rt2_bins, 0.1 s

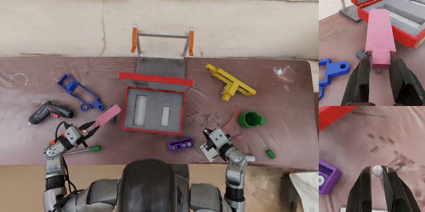R 193 -212 77, 59 46 -66, 65 -76 4, 12. L 201 246 111, 62 -70 -35, -75 -66 -1, 20. Camera 158 2 860, 17 -1 -98, 4 -100 2

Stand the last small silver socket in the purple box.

0 122 138 130 127 129 141 255 128 128 128 128 128 128 255
